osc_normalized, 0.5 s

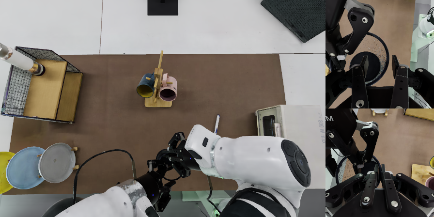R 406 -8 355, -8 57 -82, 99 13 0, 9. L 335 -18 351, 8 -57 -82, -99 -14 1, 45. Camera 479 12 882, 15 -1 -99, -2 -100 1

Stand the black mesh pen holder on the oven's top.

[0.012, -0.097, -0.002, 0.000, 0.011, -0.050, 0.99, -0.012, 0.125, 0.186, 0.000, 0.000, 0.000, -0.03]
